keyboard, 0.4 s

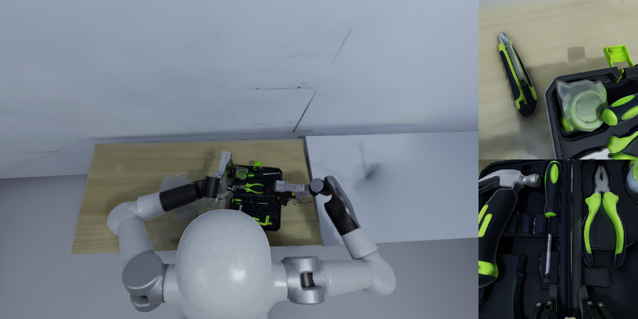R 188 1089 286, -65 76 3, 5 1 100, 24. L -24 1091 344, 29 91 31, 94 -21 -26, 8. Camera 1193, 1 91 41, 100 -1 0

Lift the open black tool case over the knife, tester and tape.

R> d47 w10 q2 x24 L> d45 w1 q2 x8
